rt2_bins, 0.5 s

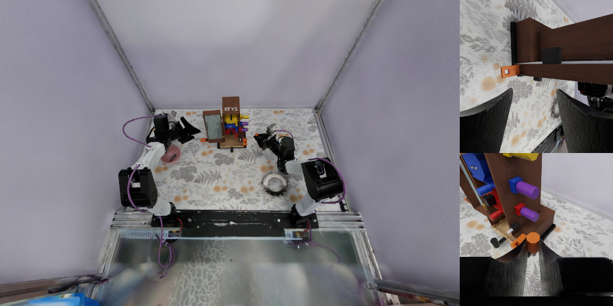R 406 -124 160, 76 65 0, 65 -76 -1, 17. L 404 205 187, 69 -55 -46, 1 -64 77, 65. Camera -173 -1 957, 51 2 -86, 1 -100 -2

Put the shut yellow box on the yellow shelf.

0 128 128 128 128 128 128 255 158 135 120 63 140 101 66
